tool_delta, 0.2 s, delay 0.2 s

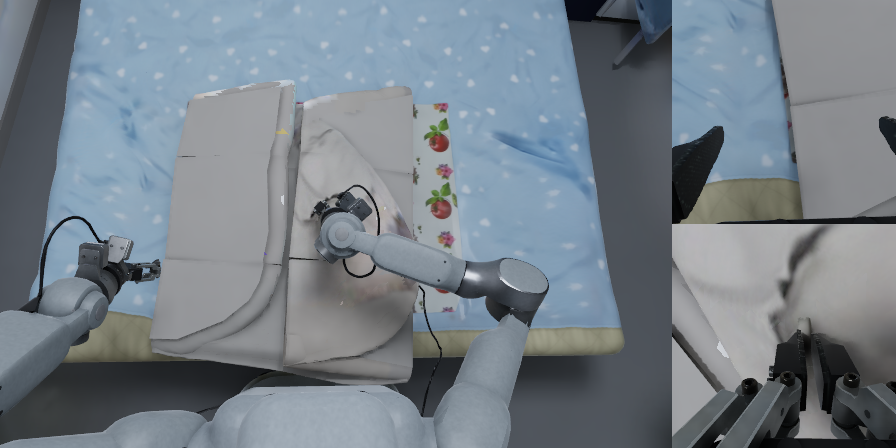R 13 1162 365, -13 90 41, 69 38 -62, 10. L -414 1027 208, -5 90 43, 98 12 -13, 97. Camera 1367, 4 96 27, 100 -4 0

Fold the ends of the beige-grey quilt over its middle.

R487522515494498499490 L500500500500500500499
